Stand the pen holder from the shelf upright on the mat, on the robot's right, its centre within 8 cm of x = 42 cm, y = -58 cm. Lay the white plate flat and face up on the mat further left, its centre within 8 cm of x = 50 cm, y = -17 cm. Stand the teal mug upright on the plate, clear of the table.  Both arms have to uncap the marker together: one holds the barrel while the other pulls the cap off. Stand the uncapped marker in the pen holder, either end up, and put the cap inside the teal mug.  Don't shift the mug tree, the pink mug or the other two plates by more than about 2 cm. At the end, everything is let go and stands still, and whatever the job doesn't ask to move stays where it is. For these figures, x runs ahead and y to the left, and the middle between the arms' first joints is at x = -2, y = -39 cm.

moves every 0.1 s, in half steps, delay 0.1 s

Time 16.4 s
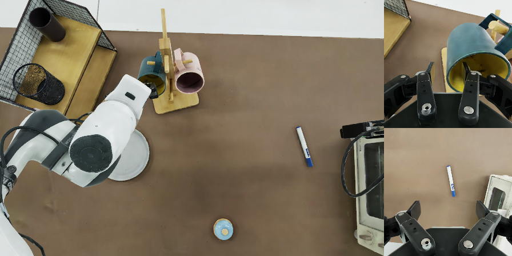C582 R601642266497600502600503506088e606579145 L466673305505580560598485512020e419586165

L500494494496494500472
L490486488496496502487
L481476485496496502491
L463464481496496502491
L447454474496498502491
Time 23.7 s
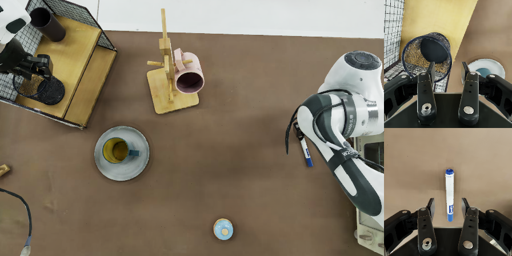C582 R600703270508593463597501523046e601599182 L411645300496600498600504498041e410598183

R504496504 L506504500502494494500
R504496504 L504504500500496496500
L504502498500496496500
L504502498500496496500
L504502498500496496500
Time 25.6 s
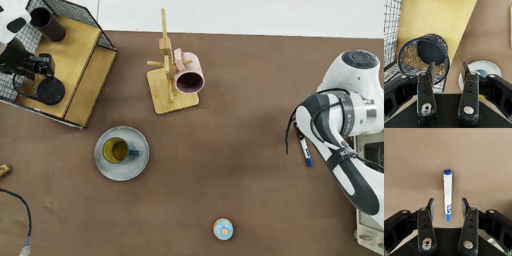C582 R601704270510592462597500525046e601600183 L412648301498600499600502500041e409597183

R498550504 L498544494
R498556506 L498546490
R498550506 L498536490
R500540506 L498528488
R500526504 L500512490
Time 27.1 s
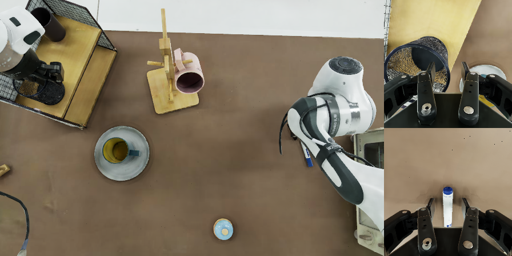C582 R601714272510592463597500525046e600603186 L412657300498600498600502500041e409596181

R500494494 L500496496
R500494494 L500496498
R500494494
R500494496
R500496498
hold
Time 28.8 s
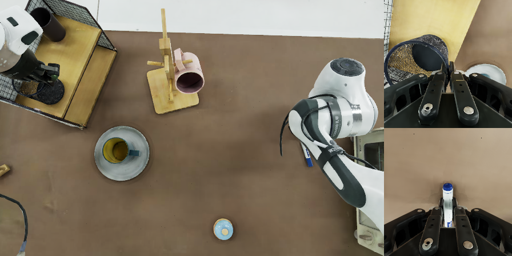C582 R601713271510593464597500525014e601601185 L412655300498600499600502500005e410595180

R496450502500508502490 L544446492500516502494
R494424502500516504490 L578458487502530502494
R474394501502550510490 L623484472502556506494
R454374500503580518490 L651504457504578508494
R432370500501600524490 L660524442504590512494
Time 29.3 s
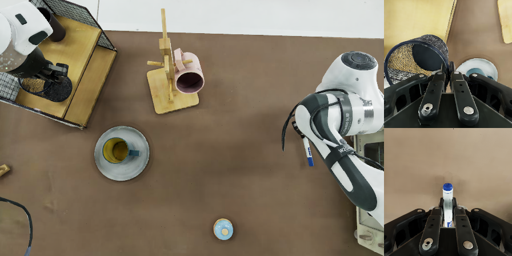C582 R597699272497594465600502499014e602598181 L431649296500600502597501475005e414592176

R422372501499608526490 L656536433506594514494
R410382499493610526490 L645542421505592516494
R400392495489610528490 L637544417505590516494
R402404491485604529490 L633546415504588514494
R410412489483596529490 L631544417504586512494
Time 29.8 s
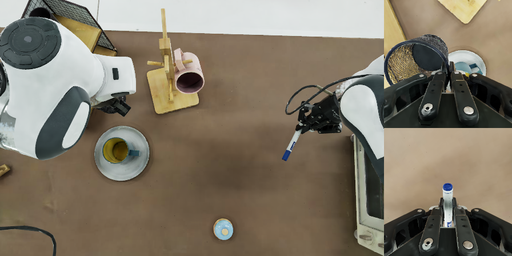C582 R582680273464590474578513439014e605592174 L461656283498600504573505432005e419588168

R424422493485584527490 L629544415502584512494
R436430496487574524490 L629544415502580512494
R448442496489558520490 L631542417502578510494
R456450498493546518490 L633540417502576508494
R466464499496530514490 L633538419500574506494
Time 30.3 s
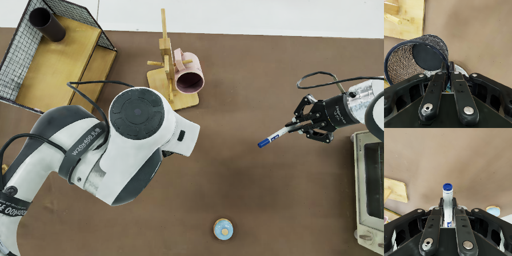C582 R571667273445583486542513410014e605587165 L489667264497600504533505406005e424586161

R472472499498518510490 L635536421500570506494
R478482501500510508490 L637536425500568504494
R480488503500508506490 L646538429500566502494
R482492505502506506490 L652544435500562500494
R484492505502506506490 L656550441498560500494
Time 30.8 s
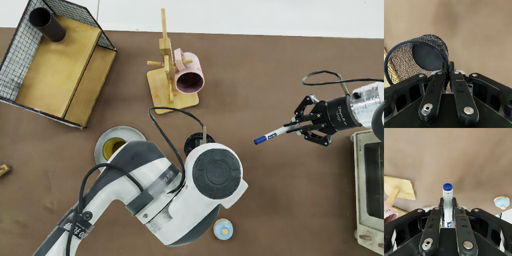C582 R569665272443581488536512408014e605585163 L515674244498600503494503400005e431587160

R486492504502504506490 L654552451498552498494
R486492504502504506490 L653550461498544498494
R486492504502504506490 L633550479498532498494
R486492504502504506490 L616550492500524498494
R486492504502504506490 L584550509500516498494
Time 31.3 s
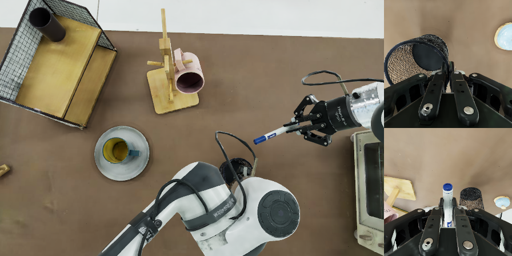C582 R569665272443581488536512407014e605585163 L539686229498600501470500405005e439592166

R486492504502504506490 L559548520502510498494
R488492504502504506490 L537542529502506498494
R494494502 L527536529
L521526529
L519520527
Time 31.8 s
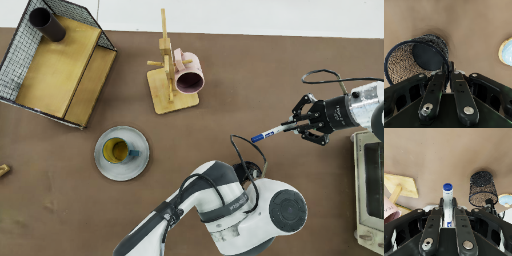C582 R567664273441580490534513407014e605585162 L543694229499600500467499405005e443596169

L517512525
L517506525
L517502523
L517502523
L517502523
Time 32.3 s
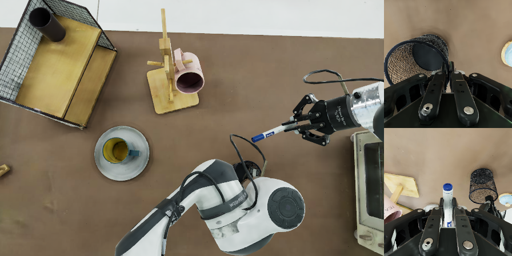C582 R567664273440580490534514407014e605585162 L543695229499600500467499405005e443597170

L517502523
L517502519
L516500513
L512500508
L508500504
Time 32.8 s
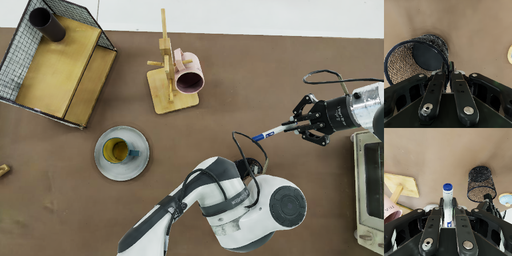C582 R567664273440580490534514407014e605585162 L545695232500600502466502406005e444598171

L504498502
hold
hold
hold
hold
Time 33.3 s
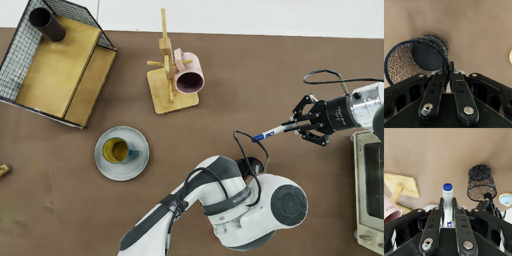C582 R567664273440580490534514407014e605585162 L545696232500600502466502406005e445599172

L500498498500498502538
L500496498500500502538
L498482498500500502538
L496470498498500502527
L494442500500496498515
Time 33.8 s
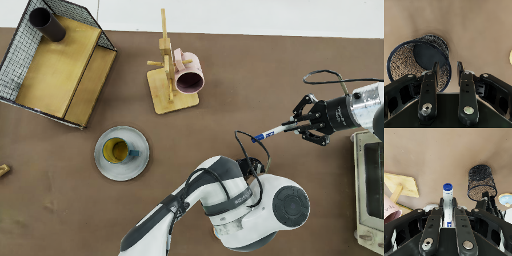C582 R567664273440580490534514407014e605585162 L546694232500600502466502406041e444598171

L494416498500494496500
L486396506503476476500
L474382513504460456500
L455378530504446438500
L427386541506438432500
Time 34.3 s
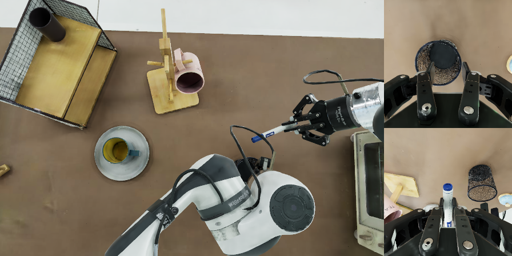C582 R567664273440580490534514407014e605585162 L551676238519598506483509402043e439593167

L404402555502434432500
L396414562500434432500
L412436571496442438500
L431452580496448442500
L464474571496460456500
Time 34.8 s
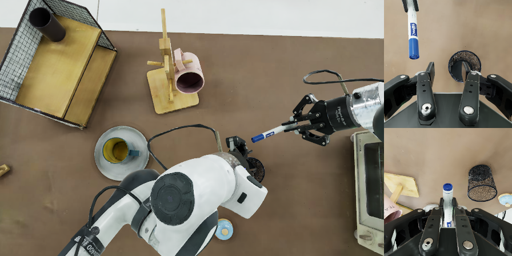C582 R567664273440580490534514407014e605585162 L541657253557580518526502404043e427584156

L494490562497470466500
L518504543499484480500
L533514535500492488500
L539516531500496492500
L539514531500496494500
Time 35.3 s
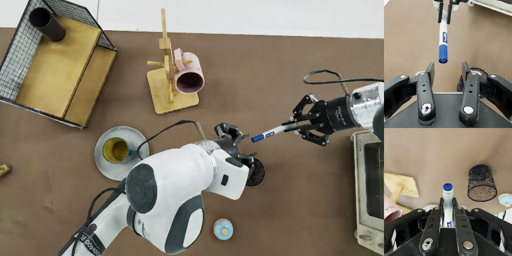C582 R567664273440580490534514407014e605585162 L544657261565572523537497407043e428585159

L531510527
L523508525
L509504522
L501502518
L494502514
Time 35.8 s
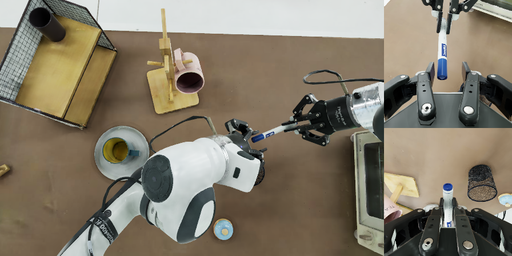C582 R567664273440580490534514407014e605585162 L549658262566572523537495407043e429587163

L492502512
L490502512
L490502512
L490504512
L490504512
L490504510
L490504512
L490504512
L490504512
L490504510
L490504512
L492504510504496498500
L492504508504496498500
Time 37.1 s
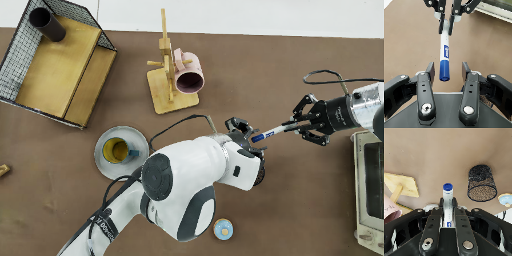C582 R567664273440580490534514407014e605585162 L548657264566571524538496407043e429588164

L492504506
L494506502
L494506500
L494506500
L492506500
L492506500
